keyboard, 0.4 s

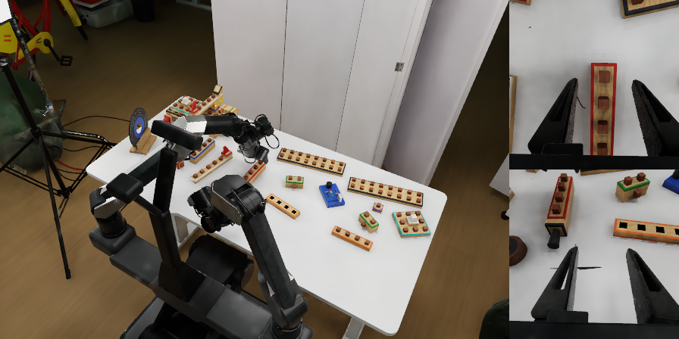R -34 962 861, 51 35 79, 84 1 -54, 48. L 12 974 1074, 28 87 41, 84 -1 -54, 58. Camera 1042, 0 69 72, 100 0 0

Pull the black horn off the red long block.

R> a2 f1 x1 L> f3 x1
